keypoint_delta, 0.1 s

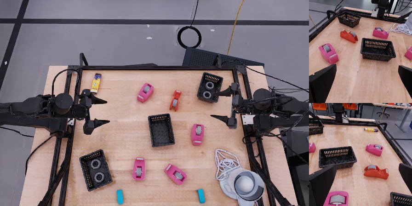R 270 826 352, -89 41 21, 17 -15 98, 84. L -180 847 327, 87 46 17, 23 -8 -97, 85. Camera 1060, 2 92 40, 100 -3 0

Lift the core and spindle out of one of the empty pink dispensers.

R496480501511521497504516497 L503483496490514488496517489
